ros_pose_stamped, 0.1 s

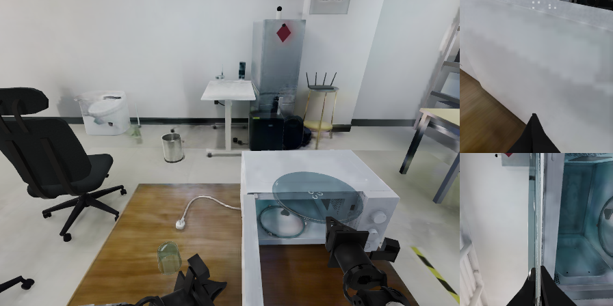R 557 -191 274, 100 -1 -5, -5 0 -100, 5. L 451 77 184, 56 -76 -34, -80 -59 -1, 0. Base. Camera 148 60 692, 88 -1 -48, -1 -100 0
right_pose: {position: {x: 0.5565, y: -0.1915, z: 0.2736}, orientation: {x: -0.512, y: 0.514, z: -0.490, w: 0.484}}
right_gripper: {position: 0.0045}
left_pose: {position: {x: 0.4508, y: 0.0770, z: 0.1843}, orientation: {x: 0.729, y: -0.370, z: 0.516, w: 0.257}}
left_gripper: {position: 0.0000}
base: {forward: 0.0000, left: 0.0000, turn_left: 0.000}

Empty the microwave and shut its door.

right_pose: {position: {x: 0.5767, y: -0.1914, z: 0.2716}, orientation: {x: -0.510, y: 0.514, z: -0.490, w: 0.485}}
right_gripper: {position: 0.0000}
left_pose: {position: {x: 0.4510, y: 0.0772, z: 0.1844}, orientation: {x: 0.729, y: -0.369, z: 0.516, w: 0.257}}
base: {forward: 0.0000, left: 0.0000, turn_left: -0.001}
